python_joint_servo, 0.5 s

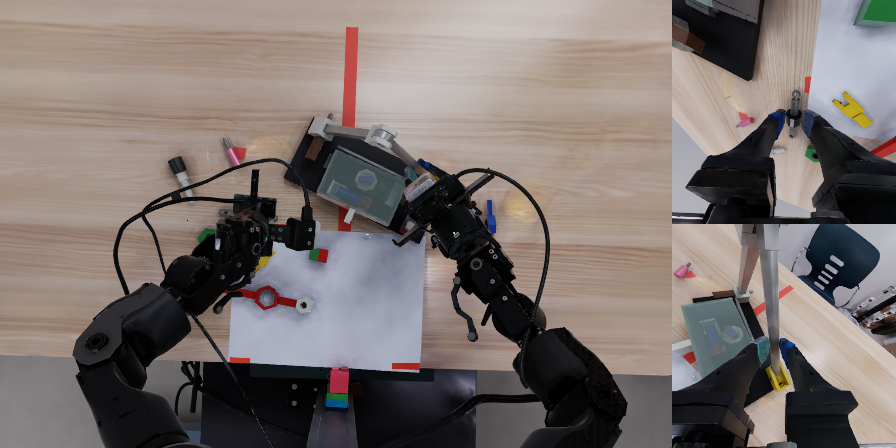R joints 27 35 -59 67 28 -1 1, 387 -89 103, 75 44 -48, 61 -74 27, 12. L joints -39 -33 74 70 -7 -34 39, 310 140 29, 26 -4 -96, -96 5 -27, 20. Camera 222 20 1209, 7 0 -100, 4 -100 0
right.servo_j([0.464, 0.613, -1.034, 1.175, 0.489, -0.021, 0.011])
right.gripper.move(0.012)
left.servo_j([-0.681, -0.570, 1.284, 1.224, -0.128, -0.597, 0.678])
left.gripper.move(0.020)

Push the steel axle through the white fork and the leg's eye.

right.gripper.move(0.000)
left.servo_j([-0.675, -0.522, 1.303, 1.133, -0.093, -0.576, 0.617])
left.gripper.move(0.017)
